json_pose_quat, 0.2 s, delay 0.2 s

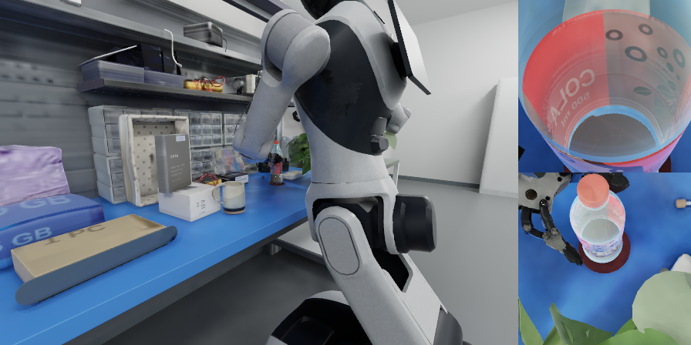R 375 -328 340, 61 52 -60, 64 -76 -1, 120. L 437 -263 128, 17 -95 -28, -98 -17 0, 95. Camera -326 724 298, 66 -73 -19, -74 -67 0
{"right": {"position": [0.375, -0.328, 0.340], "rotation": [0.155, -0.841, -0.306, -0.418], "gripper": 0.120}, "left": {"position": [0.437, -0.263, 0.128], "rotation": [0.386, 0.611, -0.514, 0.462], "gripper": 0.095}}

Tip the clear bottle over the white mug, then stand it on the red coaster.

{"right": {"rotation": [0.156, -0.841, -0.306, -0.419]}, "left": {"position": [0.430, -0.228, 0.153], "rotation": [0.389, 0.612, -0.514, 0.459], "gripper": 0.104}}
